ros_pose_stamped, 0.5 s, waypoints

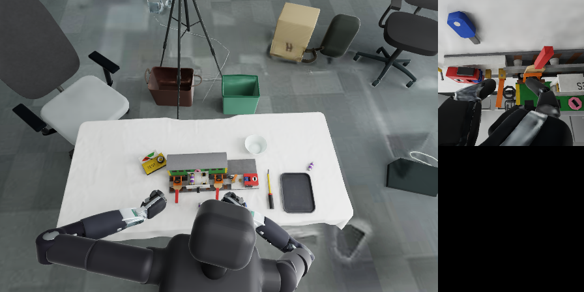R 299 -57 91, 74 6 -67, -7 100 2, 41, tips 17 11 127, 21 80 147, 6 39 86, -11 34 83, -29 33 81. L 274 261 150, 80 17 -57, 21 -98 0, 0, tips -34 22 127, -30 57 142, -11 34 85, 6 36 82, 22 39 80. Camera -10 -12 1197, 46 2 -89, 7 -100 2
right_pose: {position: {x: 0.2987, y: -0.0572, z: 0.0908}, orientation: {x: -0.029, y: 0.914, z: 0.022, w: 0.403}}
right_gripper: {position: 0.0405}
right_thumb: {thumb_x: 0.0170, thumb_y: 0.0106, thumb_z: 0.1272}
right_index: {index_x: 0.0212, index_y: 0.0797, index_z: 0.1475}
right_middle: {middle_x: 0.0058, middle_y: 0.0385, middle_z: 0.0864}
right_ring: {ring_x: -0.0113, ring_y: 0.0344, ring_z: 0.0828}
right_little: {little_x: -0.0285, little_y: 0.0326, little_z: 0.0807}
left_pose: {position: {x: 0.2742, y: 0.2611, z: 0.1499}, orientation: {x: -0.881, y: -0.093, z: -0.461, w: 0.049}}
left_gripper: {position: 0.0000}
left_thumb: {thumb_x: -0.0344, thumb_y: 0.0225, thumb_z: 0.1275}
left_index: {index_x: -0.0301, index_y: 0.0573, index_z: 0.1416}
left_middle: {middle_x: -0.0115, middle_y: 0.0343, middle_z: 0.0846}
left_ring: {ring_x: 0.0061, ring_y: 0.0362, ring_z: 0.0825}
left_little: {little_x: 0.0220, little_y: 0.0385, little_z: 0.0796}

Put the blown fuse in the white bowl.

right_pose: {position: {x: 0.2559, y: 0.0788, z: 0.0512}, orientation: {x: -0.035, y: 0.933, z: 0.013, w: 0.357}}
right_gripper: {position: 0.0445}
right_thumb: {thumb_x: 0.0170, thumb_y: 0.0113, thumb_z: 0.1272}
right_index: {index_x: 0.0211, index_y: 0.0790, index_z: 0.1474}
left_pose: {position: {x: 0.2744, y: 0.2613, z: 0.1498}, orientation: {x: -0.881, y: -0.093, z: -0.461, w: 0.049}}
left_thumb: {thumb_x: -0.0343, thumb_y: 0.0224, thumb_z: 0.1275}
left_index: {index_x: -0.0301, index_y: 0.0570, index_z: 0.1415}
left_ring: {ring_x: 0.0061, ring_y: 0.0362, ring_z: 0.0823}
